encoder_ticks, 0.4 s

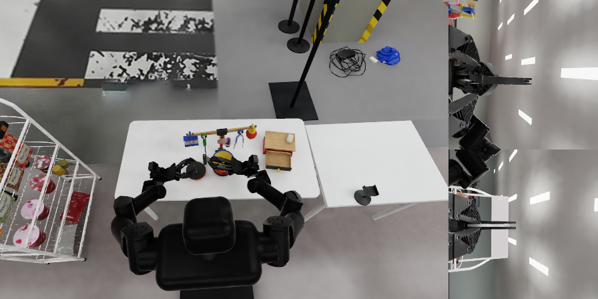R joints -32 -34 66 -72 -78 -40 70, 432 -5 325, -1 87 49, 100 1 0, 4. L joints -38 36 -82 -62 99 -47 -83, 432 78 284, 1 -87 50, -100 -1 0, 38. Camera -103 -36 1395, 49 -3 -87, -5 -100 1
1682,1658,2803,1225,1159,1590,2850,4,1618,2461,1120,1337,3172,1512,1102,38

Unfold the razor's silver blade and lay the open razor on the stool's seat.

1681,1658,2803,1223,1159,1590,2850,0,1595,2477,1098,1268,3114,1512,1202,40
